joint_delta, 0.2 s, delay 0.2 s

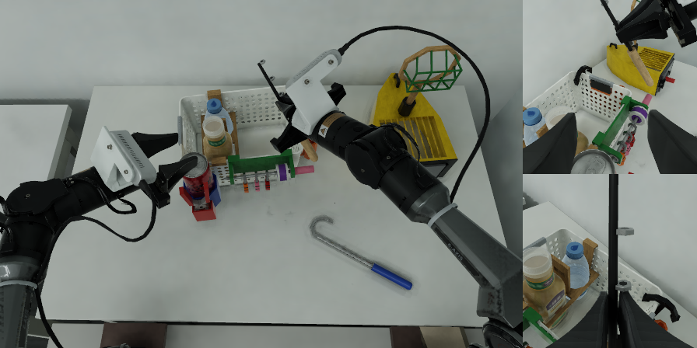R joints 34 95 -81 7 20 -19, 412 -6 291, 71 51 -49, 65 -74 18, 6. L joints 11 70 -50 -81 62 97, 315 164 304, 59 -75 -29, -78 -62 0, 49. Camera 3 14 854, 44 3 -90, 2 -100 -3

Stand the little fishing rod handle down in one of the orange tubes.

R450537477549280534494 L500500500500500500499
